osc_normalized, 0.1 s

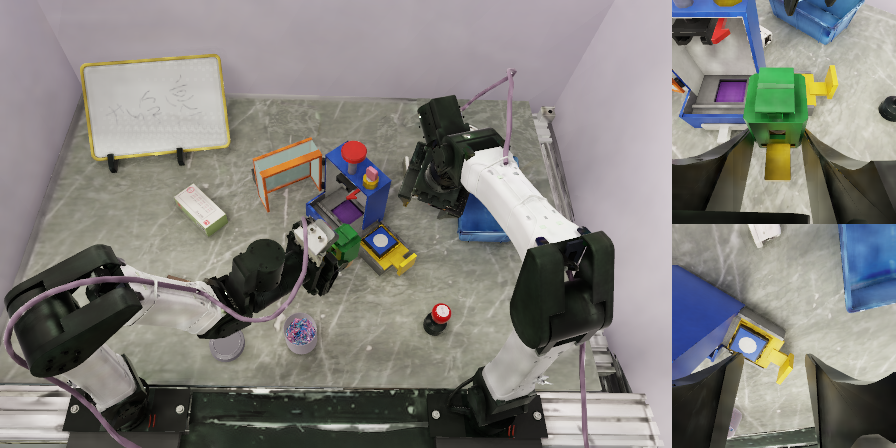R 355 -208 144, 42 -4 -91, -31 -95 -10, 61. L 258 -38 119, 64 -74 -20, -76 -65 -1, 46. Camera -175 -14 938, 52 -3 -86, 1 -100 4

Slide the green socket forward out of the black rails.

[-0.031, 0.017, 0.015, 0.008, 0.021, -0.010, -0.36, -0.037, -0.037, -0.013, 0.000, 0.000, 0.000, 0.27]
